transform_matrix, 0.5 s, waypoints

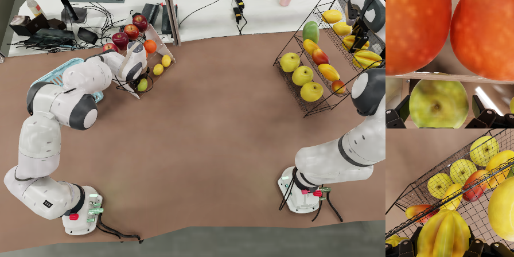R 511 -779 385, -7 -7 -99, 94 -33 -4, 64. L 643 242 49, 13 16 -98, 78 -63 0, 89. Camera -160 -21 1158, 40 -2 -92, -9 -100 -2
right matrix: 0.327 0.942 -0.072 0.511 0.941 -0.332 -0.072 -0.779 -0.092 -0.044 -0.995 0.385; gripper: 0.064
left matrix: 0.614 0.779 0.129 0.643 0.762 -0.627 0.163 0.242 0.207 -0.002 -0.978 0.049; gripper: 0.089

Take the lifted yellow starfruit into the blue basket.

right matrix: 0.334 0.939 -0.079 0.512 0.940 -0.338 -0.041 -0.763 -0.065 -0.061 -0.996 0.444; gripper: 0.023
left matrix: 0.638 0.760 0.123 0.628 0.748 -0.650 0.134 0.228 0.182 0.007 -0.983 0.129
